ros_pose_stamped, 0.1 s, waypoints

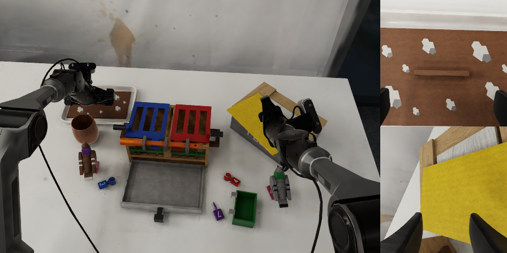R 415 -234 172, 81 4 -58, -51 -45 -73, 44. L 559 298 57, 50 2 -86, 5 -100 1, 99. Camera -152 -69 821, 63 5 -77, 8 -100 0
right_pose: {position: {x: 0.4154, y: -0.2342, z: 0.1723}, orientation: {x: -0.763, y: 0.457, z: -0.380, w: 0.252}}
right_gripper: {position: 0.0443}
left_pose: {position: {x: 0.5592, y: 0.2983, z: 0.0571}, orientation: {x: -0.965, y: -0.025, z: -0.262, w: 0.004}}
left_gripper: {position: 0.0989}

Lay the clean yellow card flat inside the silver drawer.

right_pose: {position: {x: 0.3938, y: -0.2399, z: 0.1663}, orientation: {x: -0.660, y: 0.586, z: -0.389, w: 0.263}}
right_gripper: {position: 0.0439}
left_pose: {position: {x: 0.5596, y: 0.2980, z: 0.0574}, orientation: {x: -0.965, y: -0.022, z: -0.261, w: 0.005}}
left_gripper: {position: 0.0998}
